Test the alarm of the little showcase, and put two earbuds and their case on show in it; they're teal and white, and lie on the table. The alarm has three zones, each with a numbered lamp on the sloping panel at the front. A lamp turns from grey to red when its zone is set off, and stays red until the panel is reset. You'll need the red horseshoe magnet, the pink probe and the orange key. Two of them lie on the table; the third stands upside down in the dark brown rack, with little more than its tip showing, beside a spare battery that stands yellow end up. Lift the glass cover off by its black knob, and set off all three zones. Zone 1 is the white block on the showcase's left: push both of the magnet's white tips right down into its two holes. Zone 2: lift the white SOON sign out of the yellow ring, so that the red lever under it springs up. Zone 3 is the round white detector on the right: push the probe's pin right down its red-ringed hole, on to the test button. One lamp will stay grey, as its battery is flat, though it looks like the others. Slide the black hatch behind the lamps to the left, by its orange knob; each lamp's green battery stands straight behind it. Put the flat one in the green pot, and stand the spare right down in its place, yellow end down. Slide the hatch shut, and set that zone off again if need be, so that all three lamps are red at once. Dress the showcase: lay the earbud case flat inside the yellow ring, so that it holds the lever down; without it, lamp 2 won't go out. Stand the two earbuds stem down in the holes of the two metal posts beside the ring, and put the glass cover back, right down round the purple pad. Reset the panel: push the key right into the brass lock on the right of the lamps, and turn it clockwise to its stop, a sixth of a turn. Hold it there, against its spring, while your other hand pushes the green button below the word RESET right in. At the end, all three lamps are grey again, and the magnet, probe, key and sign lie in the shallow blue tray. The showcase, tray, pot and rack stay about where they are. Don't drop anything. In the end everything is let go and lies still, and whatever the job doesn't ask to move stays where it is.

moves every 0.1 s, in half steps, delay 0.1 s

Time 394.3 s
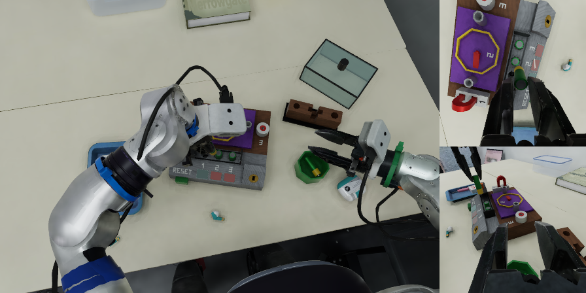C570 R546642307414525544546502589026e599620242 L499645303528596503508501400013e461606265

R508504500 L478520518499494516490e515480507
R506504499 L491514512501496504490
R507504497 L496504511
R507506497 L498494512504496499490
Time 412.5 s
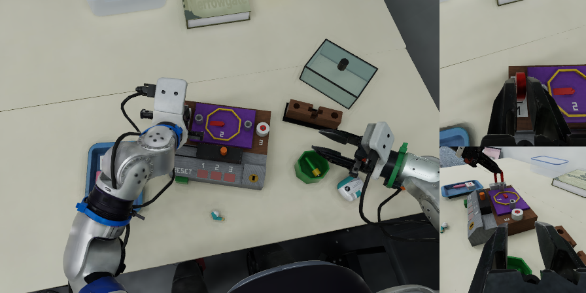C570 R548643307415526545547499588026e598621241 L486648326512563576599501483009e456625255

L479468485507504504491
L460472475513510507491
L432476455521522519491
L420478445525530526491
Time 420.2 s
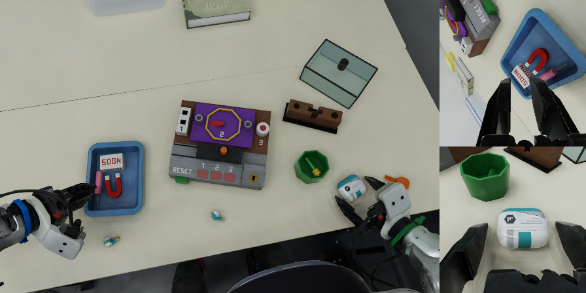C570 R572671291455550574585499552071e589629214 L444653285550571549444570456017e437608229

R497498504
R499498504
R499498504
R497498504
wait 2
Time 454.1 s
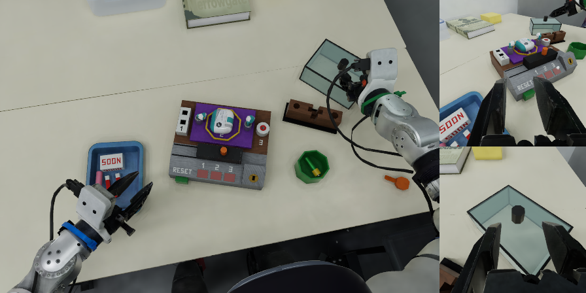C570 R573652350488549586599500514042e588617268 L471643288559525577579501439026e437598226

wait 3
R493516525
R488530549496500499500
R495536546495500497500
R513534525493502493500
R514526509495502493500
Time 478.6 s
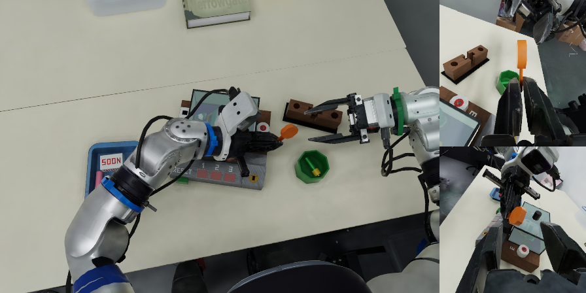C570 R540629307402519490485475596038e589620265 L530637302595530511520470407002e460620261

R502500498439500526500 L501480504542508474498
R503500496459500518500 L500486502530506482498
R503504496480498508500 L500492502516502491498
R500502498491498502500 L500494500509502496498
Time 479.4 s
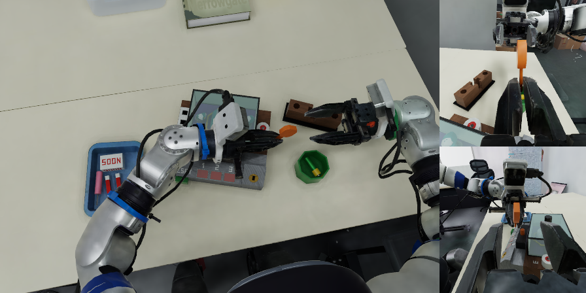C570 R540629307401498488488508599038e588622266 L530635303599512511512490401002e461627258

hold
hold
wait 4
R485500495
R469498490501498496500
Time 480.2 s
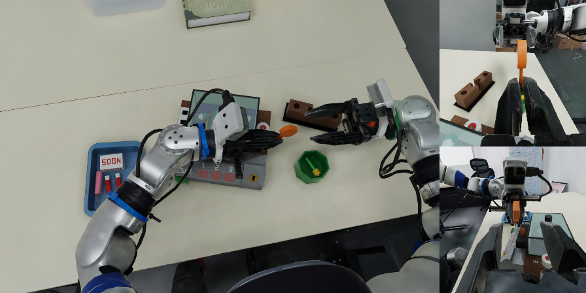C570 R540629307401499487487508599038e588622266 L530635303599512511512491401002e461627258

R456498487500498492500
R454500486498498489500
R460504488497498493500
R467504491
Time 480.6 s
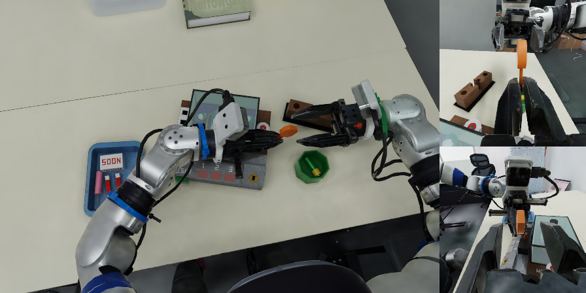C570 R533627305401502486486508599038e589621265 L530635303599512511512491401002e461627258

R477504495
R482504496
R490502498
R494500499
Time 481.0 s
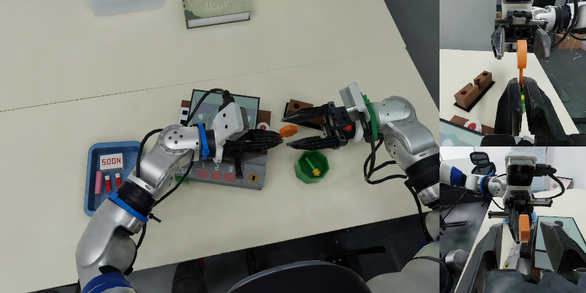C570 R530628304401503486486508599038e588621265 L530635303599512511512491401002e461627258

hold
hold
R498500502500500500462
R498500502500500500462
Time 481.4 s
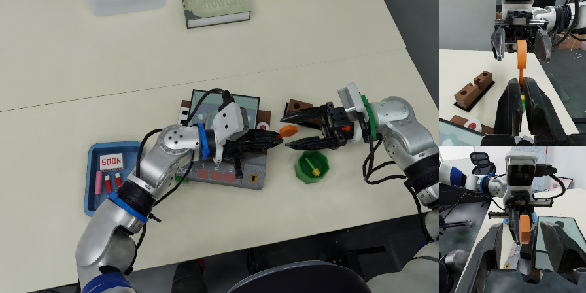C570 R529628304401503485486509599031e588621265 L530635303599512511512491401002e461627258

R500500500500500500476
R500500498500500500493
R500500498500500500493
R500500498500500500493
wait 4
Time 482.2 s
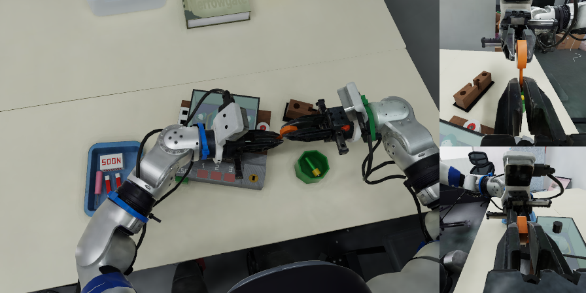C570 R529628304401504486487508599008e588621265 L530635303599512511512491401002e461627258

L500500500500500500514
L500500500500500500514
L498502500500500500510
R501502504
R501502504 L488500498
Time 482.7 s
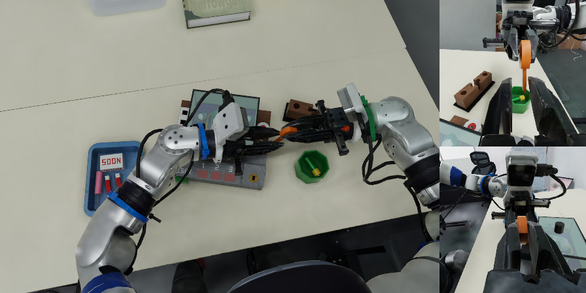C570 R529628304401504485486508599008e588621265 L530635303599512511512491401015e461627258

L480498498
R498504502508494489493 L462496496
R494506501517486477493 L450492494
R489514494532470456493 L428498485500494498500
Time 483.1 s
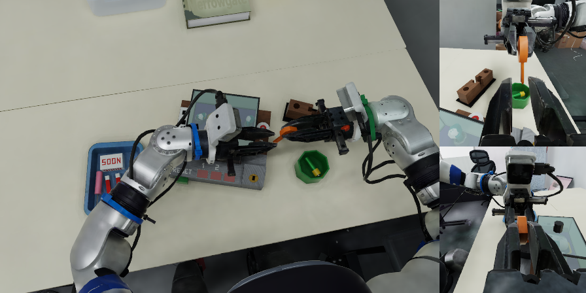C570 R529628304402507484484506599008e588620266 L526635303599513511512492401015e458627256

R488524487541460441493 L413504476502488498500
R488534479545452432493 L386520466504482503500
R491540474543448429493 L371526461505480505500
R489542465541444431493 L359538461506476509500
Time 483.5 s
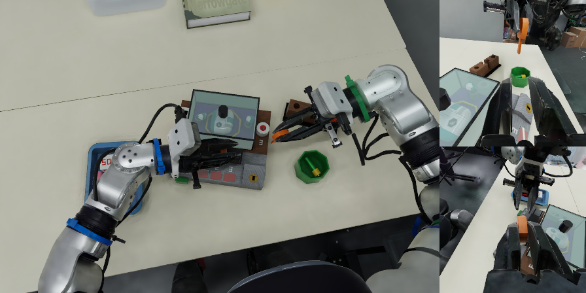C570 R526630302416543468460491591008e584613273 L508639298597515520521492403015e449626246

R485544462540442433493e462452537 L361542461506474511500
R486546458540440437493e456452534 L374552466507476516500
R487550452538436436493 L384560470506476520500e488506438
R485560444536432442493 L419554479507482518500e498512459
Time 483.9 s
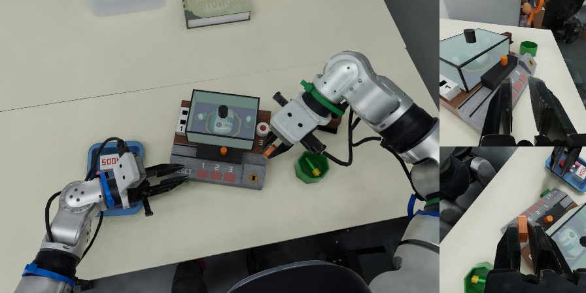C570 R522635295452578459427491568008e577605280 L486648291591521534536495407015e442625231

R485562444538428447493 L443544488505486515500
R486570448536430465493 L472522496504494509500
R487574454535432481493 L485514495499496506500
R493562474525450497493e480496506 L493506496
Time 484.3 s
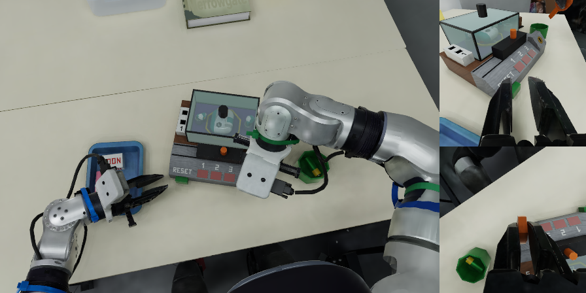C570 R518646284492594465405503531008e567603284 L477654289587526542543501410015e442627227

R497546487517466506493e493490503 L495506495
R503530505507484506493 L493506496
R500524512504492503493 L493506496
R499512514 L495506497
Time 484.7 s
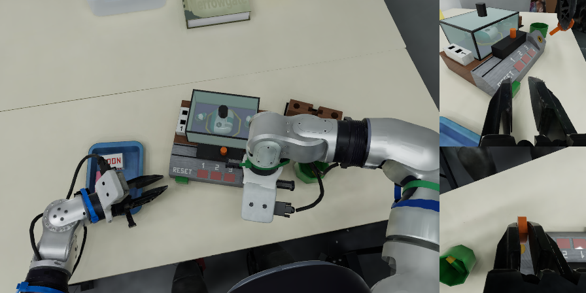C570 R518654282496596472401500513008e566603285 L477654289587527542543501410015e442627227

R498506510e494490501 L496504497
R499502506e496488501 L496504497
R499500504
R497498504
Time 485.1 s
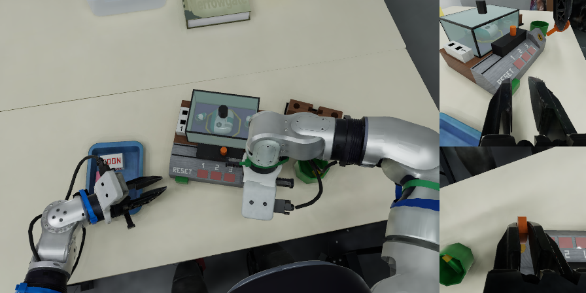C570 R518655283497596473401500512008e565602285 L477655289587528542543500410015e442627226

R497496505
R497496504
R498498502
hold
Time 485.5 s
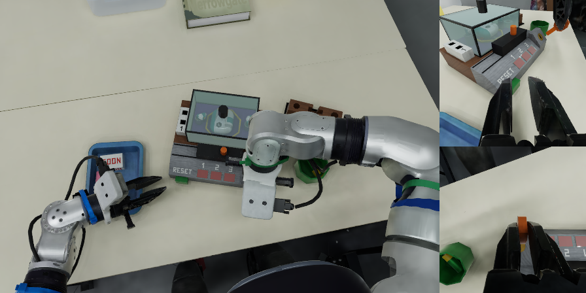C570 R518655283497596474401500512008e565602285 L476655289586528542543500410015e442627226

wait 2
R500500502508500502493
R499502506516500503493
R503510513514500503493
R504518519508500500493
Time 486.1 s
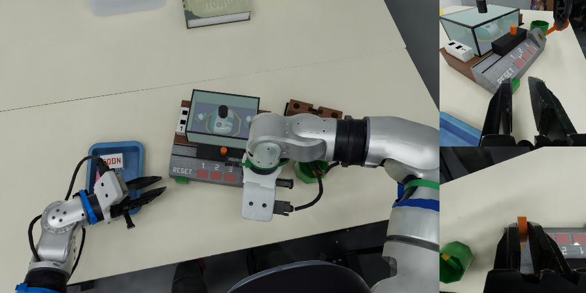C570 R518655284495597478401498512008e566601285 L476655289586528542543500410015e442627226

R505516515e496496501
R504512509e498494502
R505506503
hold
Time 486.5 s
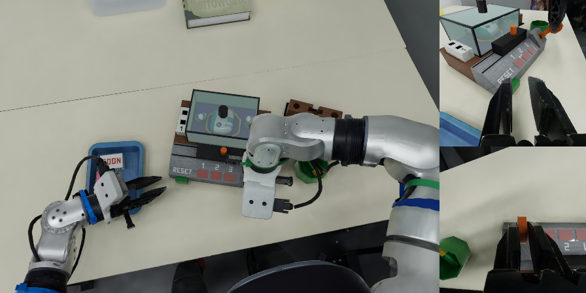C570 R518657286496598480401498512008e565601285 L476655289586528542543500410015e442627226

hold
hold
R502500500
R504498501
R504500503
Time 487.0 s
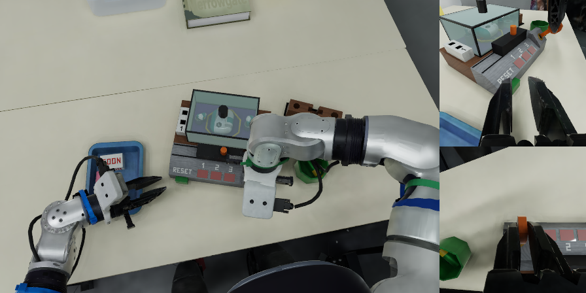C570 R518657286496598480401498512008e565601285 L476655289586528542543500410015e442627226

R502502502
R501506504
R501508504
R503512507e494494501
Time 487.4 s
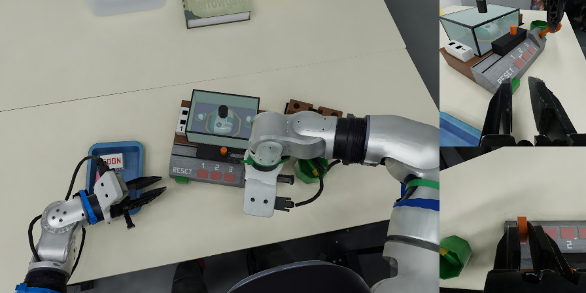C570 R519657287495598480401498513008e565601285 L476655289586528542543500410015e442627226

R502514511e493494503
R505516513
R503512515
R503512515
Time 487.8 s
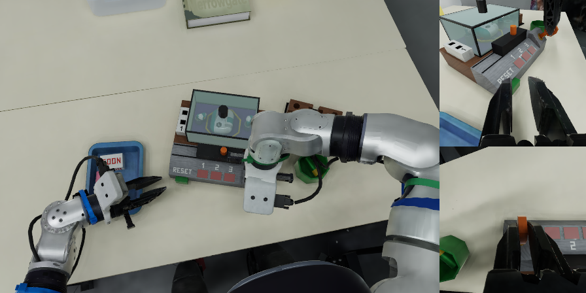C570 R519659288495598480401498512008e564600285 L476655289586528542543500410015e442627226

R503514517
R503510513
R502506509
R503502505
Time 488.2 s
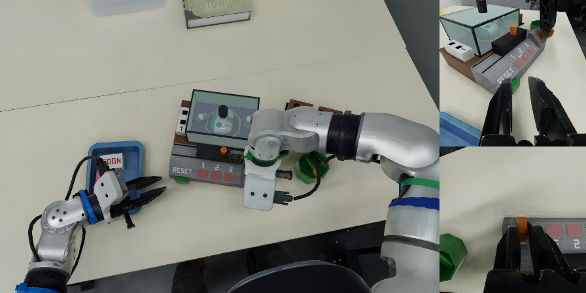C570 R519661289495598479401498512008e564601285 L476655289586528542543500410015e442627226

R503502505
R503502505
R503502505
R501502504
R501502504
